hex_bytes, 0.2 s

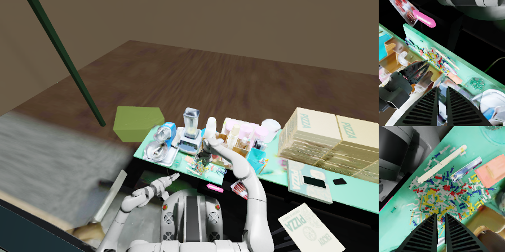R 136 1200 675, -3 100 6, -38 -7 92, 14. L -83 1087 529, 54 52 67, -78 61 16, 15. Camera 1247, 1 73 68, 100 -1 0

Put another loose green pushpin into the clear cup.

8037F6833800800800E00800800800800800800E03
